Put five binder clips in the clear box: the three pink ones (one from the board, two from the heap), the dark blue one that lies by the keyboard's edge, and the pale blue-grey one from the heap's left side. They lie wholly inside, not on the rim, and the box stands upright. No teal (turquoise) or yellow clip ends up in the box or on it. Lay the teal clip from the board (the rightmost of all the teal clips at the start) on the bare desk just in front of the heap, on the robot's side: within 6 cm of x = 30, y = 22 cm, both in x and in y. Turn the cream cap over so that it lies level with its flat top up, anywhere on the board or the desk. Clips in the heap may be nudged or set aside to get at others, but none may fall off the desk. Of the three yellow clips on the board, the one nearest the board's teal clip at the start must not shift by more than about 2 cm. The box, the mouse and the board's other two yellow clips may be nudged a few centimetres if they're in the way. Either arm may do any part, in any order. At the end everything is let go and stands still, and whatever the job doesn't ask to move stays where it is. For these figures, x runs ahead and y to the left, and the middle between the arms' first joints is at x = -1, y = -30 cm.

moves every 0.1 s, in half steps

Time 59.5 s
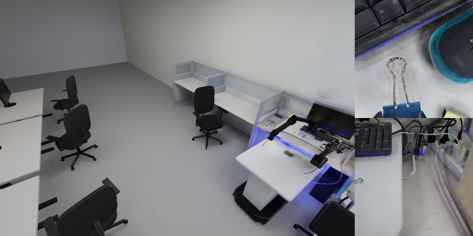C532 R984846625583532545548500412070 L983863717544590503520494402026

L379416516493494529490
L361442518491492537490
L360458517491490537490
L390478512494492530490
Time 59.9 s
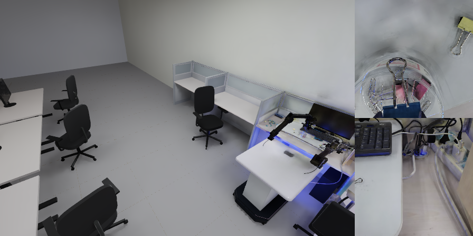C532 R984846625583532545548500412070 L960852720524597501526495404026

L422488507495494522490
L462496502496498509490
L483496500
L497496501
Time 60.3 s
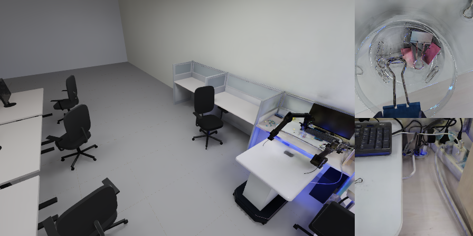C532 R984846625583532545548500412070 L953851721517598500528495404026

hold
hold
L501496498
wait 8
L506506500500500506490
L513514499499500513490
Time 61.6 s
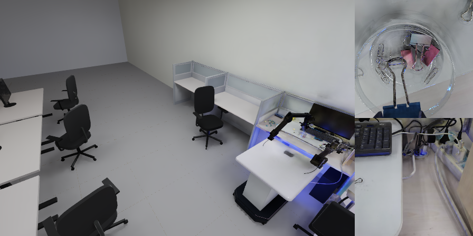C532 R984846625583532545548500412070 L954850721517598500528495404026

L513540499500500517490
L507562499500498522490
L503566499501498513490
L500566500500500506490
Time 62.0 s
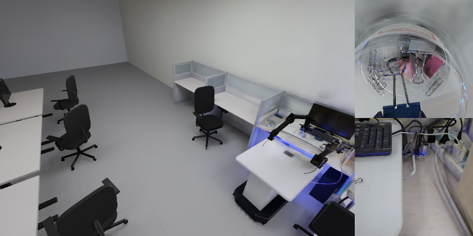C532 R984846625583532545548500412070 L955861721507600500528498404026

L502548501
L504528500
L504510501501500498514
L502502501500498500508
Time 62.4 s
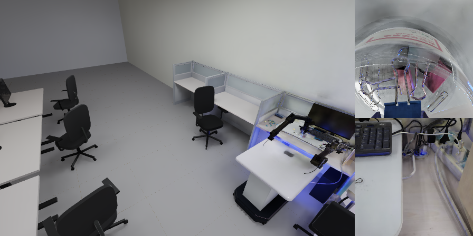C532 R984846625583532545548500412070 L955866721507600500529497404031

L500500500500500500505
hold
hold
hold
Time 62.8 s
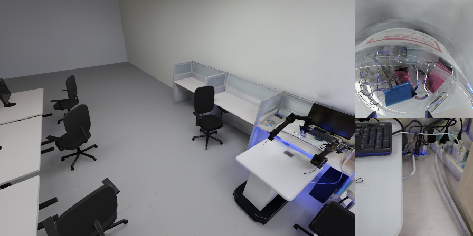C532 R984846625583532545548500412070 L955866721508600500529497404034

hold
L500486500
L500474500
L510450491499504497506
L518438481498510495506
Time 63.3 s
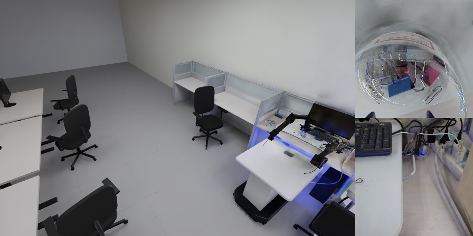C532 R984846625583532545548500412070 L958859720511599499528496404037

L545452451495524485500
L567474424491538479500
L591506403490548470500
L604522397493552463500
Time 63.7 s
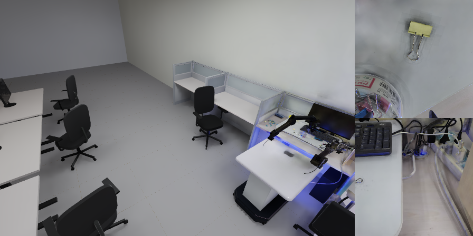C532 R984846625583532545548500412070 L970855707524596490504489401039

L613532397496552455500
L617536396498552452500
L613534401500548451500
L608534403504544452500
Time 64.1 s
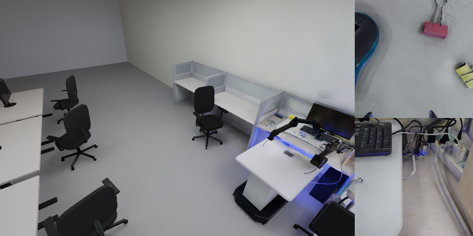C532 R984846625583532545548500412070 L990862688545587479471491405039

L582524425504534463500
L558512446503524471500
L533498472500512483500
L520494489500506489500
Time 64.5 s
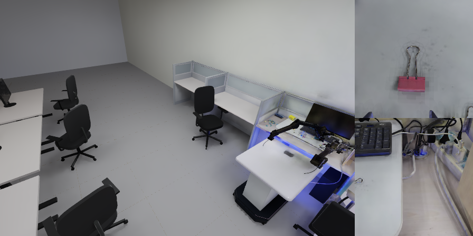C532 R984846625583532545548500412070 L998866680554580474458498409039

L509498495
L506500496
L506500496
L506500496
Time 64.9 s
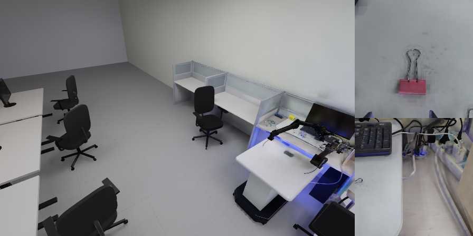C532 R984846625583532545548500412070 L999865680554580473457499409039

L504500495
L503502497
L503502497
L503502497
L503502497
L503502497
L503502497
L503502497
L507514492497502497500
L513526490496506494500
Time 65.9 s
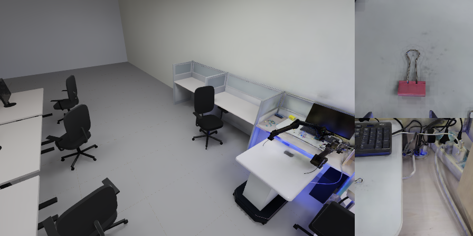C532 R984846625583532545548500412070 L999867679554579473457498410039

L519538486494508489500
L525542482493510486500
L521538485496508490500
L520528489497504492500
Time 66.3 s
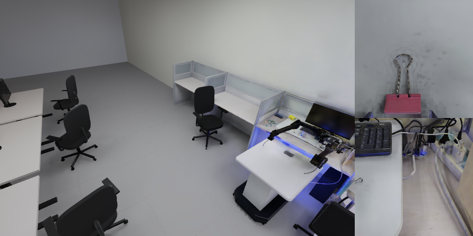C532 R984846625583532545548500412070 L999875677557576468453498412039

L514520493
L511514494
L506510496499502497475
L501510496500502500475
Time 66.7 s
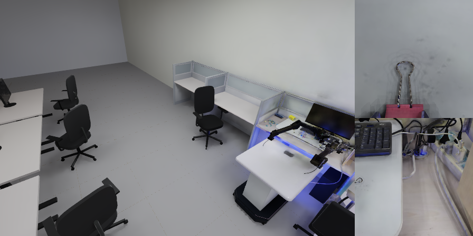C532 R984846625583532545548500412070 L999876677559574468453499412027

L500510496500502500486
L500510496499502502490
L500510496499502502490
L498512495499502502490
L497502497
L494492498
L480470511502500505490
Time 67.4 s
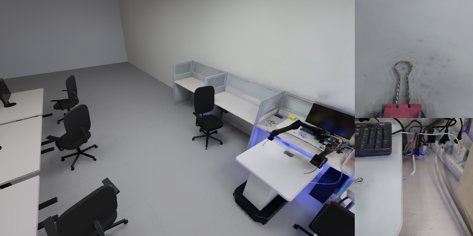C532 R984846625583532545548500412070 L999876677558575468453498412025

L467448523503498508490
L446436549506494511490
L429438570507488514490
L414452586512486518490
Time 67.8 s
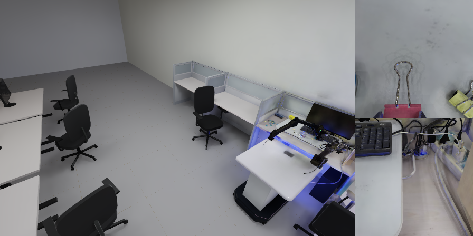C532 R984846625583532545548500412070 L991865686553581473457497410025

L406460589513484520490
L403462590515484521490
L403462590515484521490
L401464590515484521490
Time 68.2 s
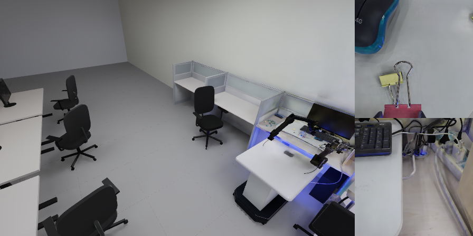C532 R984846625583532545548500412070 L973856703544589485467500406025

L401466592515484521490
L404474589516484519490
L405480585516484519490
L429492564511488515490
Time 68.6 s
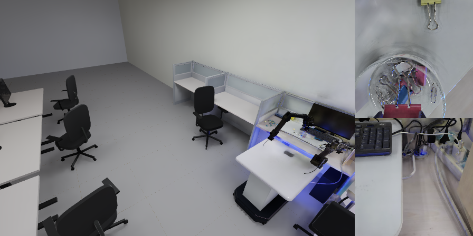C532 R984846625583532545548500412070 L956850719534594497477505403025

L450500544509494510490
L476504523504498506490
L491502507
hold
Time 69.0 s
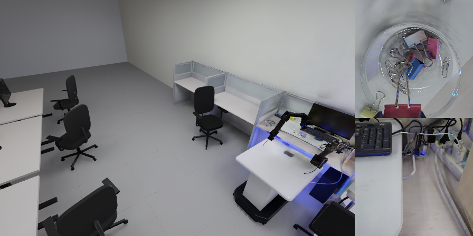C532 R984846625583532545548500412070 L951851723531595499479506403025

hold
hold
L510506502
L520512499
L529530499
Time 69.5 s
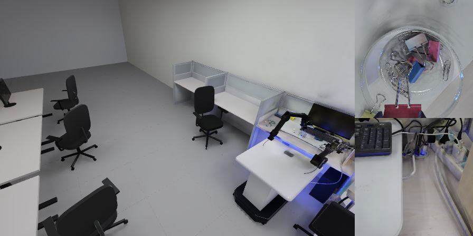C532 R984846625583532545548500412070 L953852723530595499478506403025

L535546499
L526554500
L517558500
L511542500
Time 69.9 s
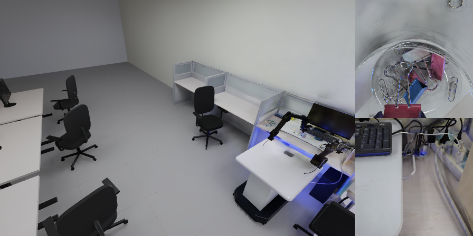C532 R984846625583532545548500412070 L956861722530595499478506403025

L513528501
L508514501503500497514
L506508500503500499509
L504504500502500501505
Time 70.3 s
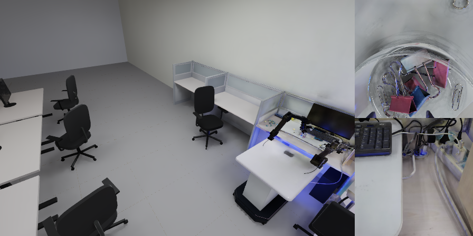C532 R984846625583532545548500412070 L957864723531595500478507403034

L504502500
hold
hold
hold
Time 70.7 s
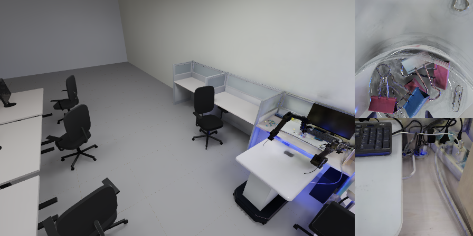C532 R984846625583532545548500412070 L957864723530595500478507403034

L500492500
L500478500
L491456507500498496540
L479442515499494491540
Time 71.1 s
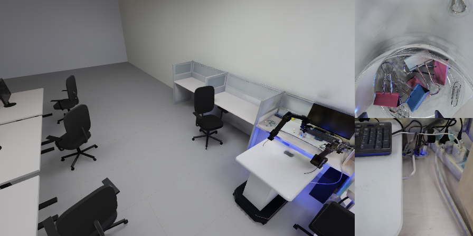C532 R984846625583532545548500412070 L956859723532595501479508403057

L448442537499486482540
L424452556498480473521
L408468568495476465509
L407472570492474460500
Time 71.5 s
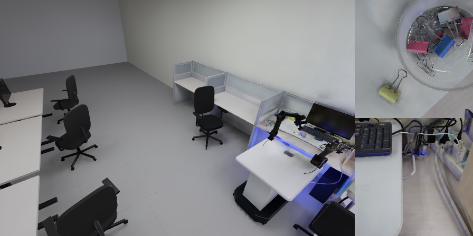C532 R984846625583532545548500412070 L940851734546589505493509401087

L407476570491476458500
L410476569491478458500
L413478566491482458500
L415478561490484459500
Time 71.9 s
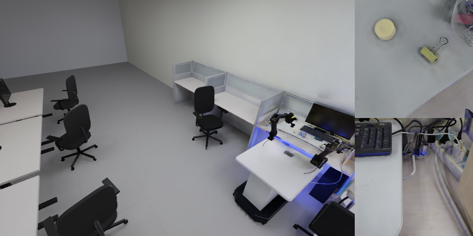C532 R984846625583532545548500412070 L920848748565575510513502401087

L438482542493490469500
L462486526496496477500
L485492509499502487500
L497494501501504492500
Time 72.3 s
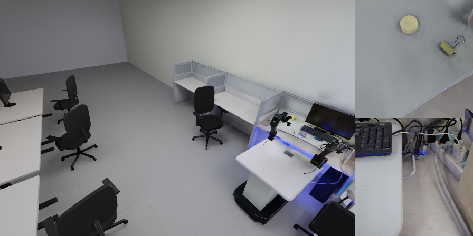C532 R984846625583532545548500412070 L912846753573568512518498402087

L505496498500504496500
L505498498
L505498498
L504496500
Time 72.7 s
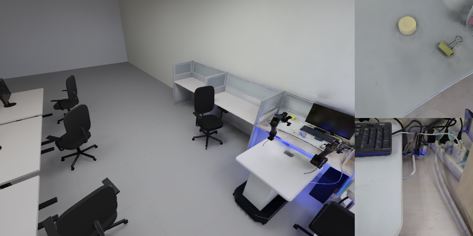C532 R984846625583532545548500412070 L912846753573568511517498402087

L504496500
L505496498
L505496498
L504496500
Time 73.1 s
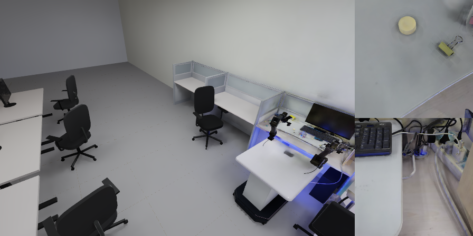C532 R984846625583532545548500412070 L912846753573568511517498402087

L504496500
L504496500
L504496500
L505496498
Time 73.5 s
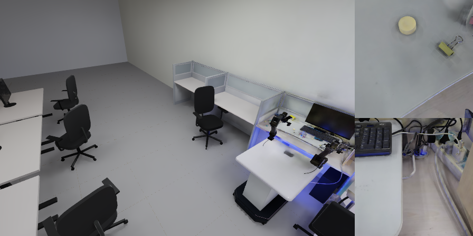C532 R984846625583532545548500412070 L912846753573568511517498402087

L505496498
L504496500
L504496500
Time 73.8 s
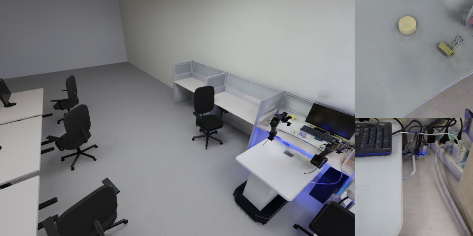C532 R984846625583532545548500412070 L912846753573568511517498402087

L505496498
L505496498
L504496500
L504496500
L504496500
L505496498
done
